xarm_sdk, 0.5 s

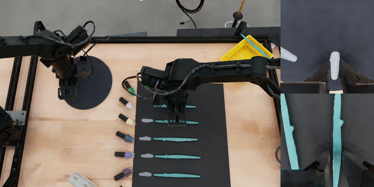R 109 -81 19, -1 -4 -100, 100 -3 -1, 14. L 195 280 16, -2 1 -100, -99 -12 2, 8. Camera -192 23 887, 37 2 -93, 1 -100 -2
right.set_servo_cartesian([108.8, -80.8, 18.7, -179.7, 2.3, 88.5])
right.set_gripper_position(145)
left.set_servo_cartesian([194.8, 280.3, 15.5, 178.8, 0.6, -83.3])
left.set_gripper_position(82)

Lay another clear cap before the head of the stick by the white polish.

right.set_servo_cartesian([111.1, -83.7, 35.9, -180.0, 2.3, 88.6])
right.set_gripper_position(137)
left.set_servo_cartesian([195.2, 279.9, 37.3, 178.9, 0.6, -83.5])
left.set_gripper_position(15)
